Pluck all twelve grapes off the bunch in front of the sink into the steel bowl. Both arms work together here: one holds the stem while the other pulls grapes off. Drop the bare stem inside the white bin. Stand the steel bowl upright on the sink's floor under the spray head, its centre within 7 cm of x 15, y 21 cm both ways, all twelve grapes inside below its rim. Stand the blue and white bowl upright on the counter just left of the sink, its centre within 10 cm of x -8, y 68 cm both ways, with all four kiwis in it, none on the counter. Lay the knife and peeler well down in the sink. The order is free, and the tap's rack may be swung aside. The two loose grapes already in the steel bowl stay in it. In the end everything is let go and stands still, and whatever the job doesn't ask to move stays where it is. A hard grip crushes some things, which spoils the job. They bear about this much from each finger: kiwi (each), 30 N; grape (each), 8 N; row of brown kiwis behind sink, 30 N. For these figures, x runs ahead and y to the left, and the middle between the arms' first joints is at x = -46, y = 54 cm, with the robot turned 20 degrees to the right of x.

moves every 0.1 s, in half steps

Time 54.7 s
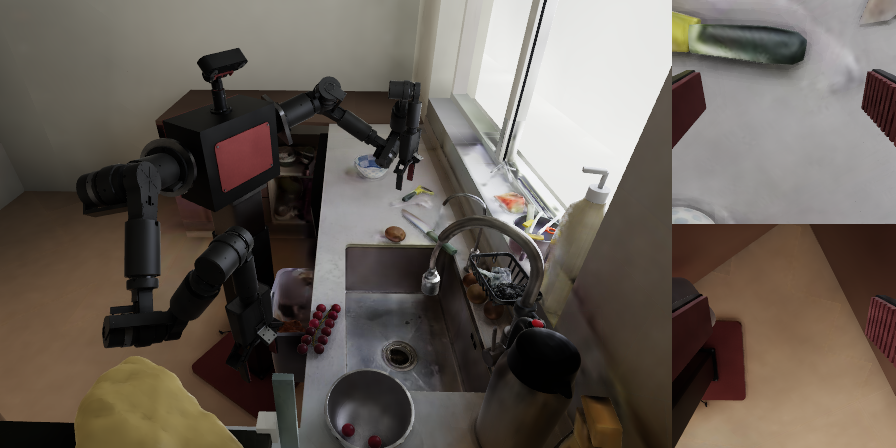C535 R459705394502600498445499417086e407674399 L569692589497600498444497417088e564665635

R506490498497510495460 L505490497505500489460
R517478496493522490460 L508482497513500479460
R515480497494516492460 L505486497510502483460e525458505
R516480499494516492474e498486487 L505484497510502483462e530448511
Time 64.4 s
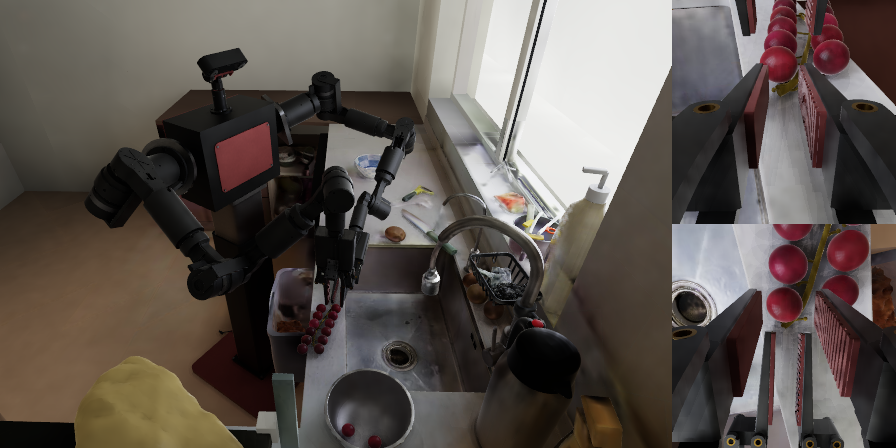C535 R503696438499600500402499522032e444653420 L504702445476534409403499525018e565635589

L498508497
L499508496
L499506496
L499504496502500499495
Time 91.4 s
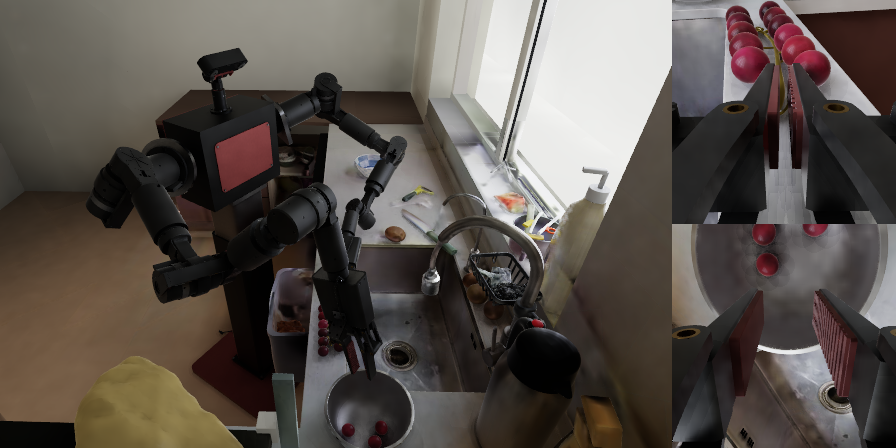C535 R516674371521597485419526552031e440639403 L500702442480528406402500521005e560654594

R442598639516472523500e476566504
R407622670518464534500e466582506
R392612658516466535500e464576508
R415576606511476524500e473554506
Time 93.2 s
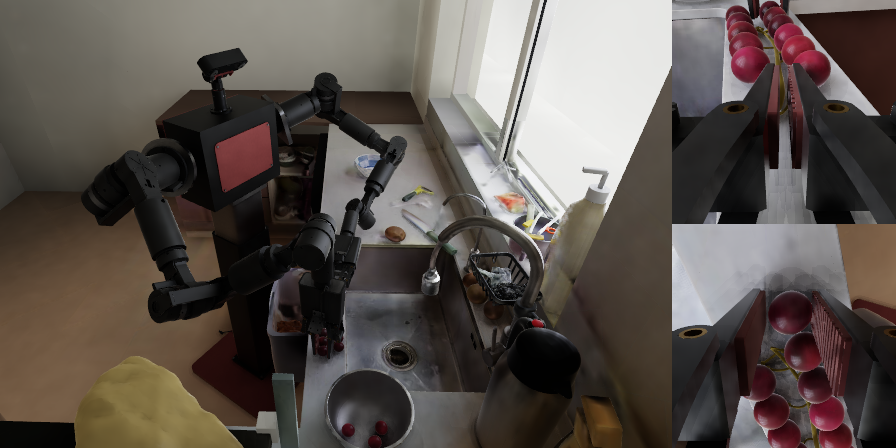C535 R496703404499600500405499532027e431657405 L500702442480528406402500521005e560654594

R500504500500500500493
R493500500500500500494
R487500502
R484498501
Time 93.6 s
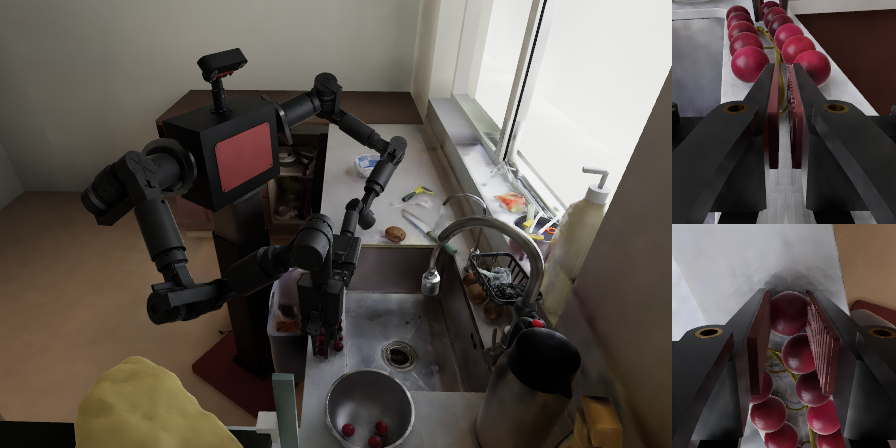C535 R494703404499600500405499532021e430658405 L500702442480528406402500521005e560654594

R484498501
R490500500
R490490500
R484480501
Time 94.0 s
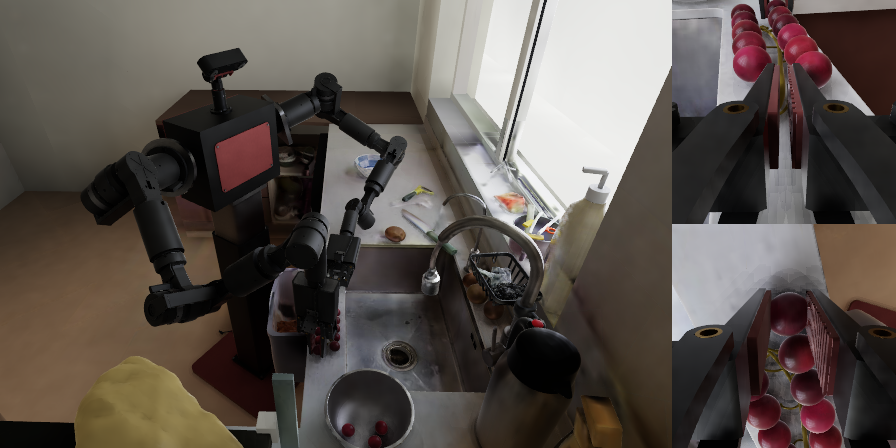C535 R492702404499600500405499532021e429658404 L499702442479528406402500522004e560654594

R488484501e492492484
R496484501e494486485
R499478498
R499484498
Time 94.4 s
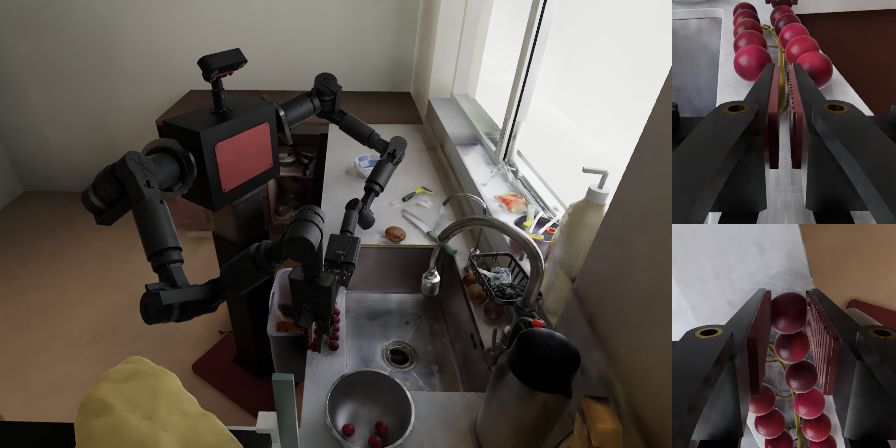C535 R491698404499600500405499532021e429656402 L499702442479528406402500522004e560654594

R500494500
hold
hold
R513492484499500496500e501494497
R547470444494498487500e509476492
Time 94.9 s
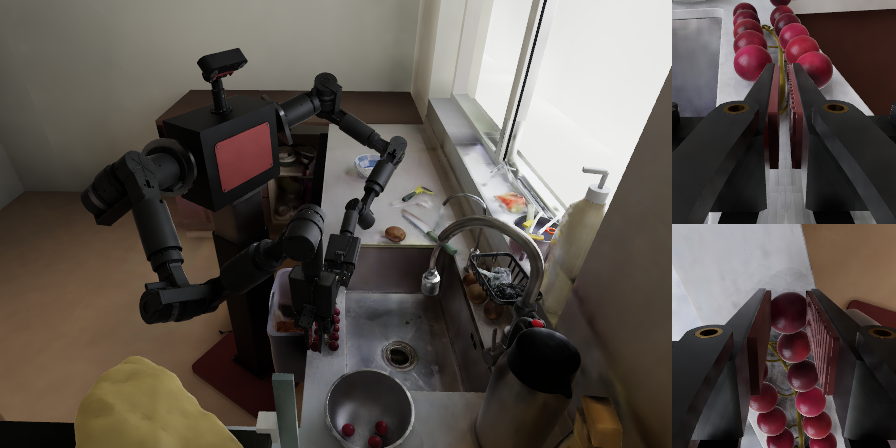C535 R493697402501600500405501531021e430654401 L499702442479528406402500522004e560654594

R578438394488496479500e518454488
R589412357482498474500e523438484
R578404348479498476500e520434484
R556414365480498482500e517440486
